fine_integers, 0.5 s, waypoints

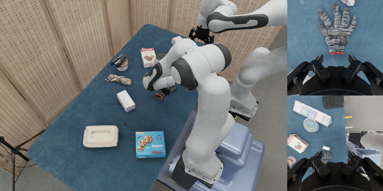R 327 -248 304, -2 -1 -100, -100 -2 2, 85. L 407 32 53, 0 -1 -100, -99 -14 0, 85. Camera -11 731 1176, 35 -45 -82, -79 -62 0
32729,-24797,30385,22301,-21824,-66,8492,40707,3177,5277,23650,-20569,24,8491

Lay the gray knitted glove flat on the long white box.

32729,-24797,30385,22302,-21824,-66,8492,40559,2345,2349,23658,-20608,3,8500
